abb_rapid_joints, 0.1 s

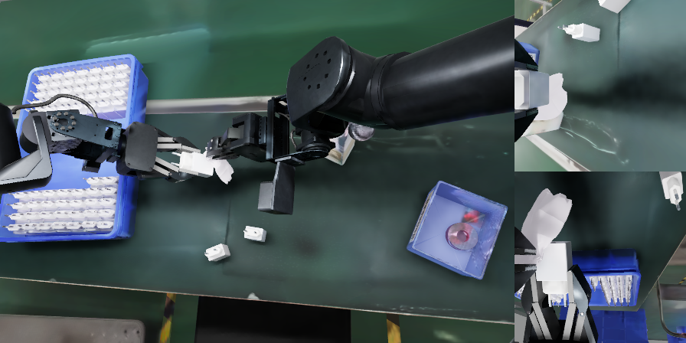R joints 81 -142 -40 -106 23 -15 -18, 358 -2 179, 0 86 -50, 1 50 86, 9. L joints -75 58 -100 -125 -127 -31 21, 335 47 177, 1 -67 -74, 100 0 1, 36. Camera 160 -194 715, 28 20 -94, 5 -98 -19
T_ROB_R: MoveAbsJ [81.1,-142.4,-40.2,-105.8,23.1,-15.3,-17.6], vmax, fine, tool0;
T_ROB_R: g_MoveTo 9.3;
T_ROB_L: MoveAbsJ [-75.2,57.7,-100.2,-125.2,-127.5,-31.4,21.0], vmax, fine, tool0;
T_ROB_L: g_MoveTo 36.3;

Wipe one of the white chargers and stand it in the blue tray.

T_ROB_R: MoveAbsJ [81.2,-142.4,-40.3,-106.2,23.1,-14.5,-17.5], vmax, fine, tool0;
T_ROB_R: g_MoveTo 0.0;
T_ROB_L: g_MoveTo 0.0;
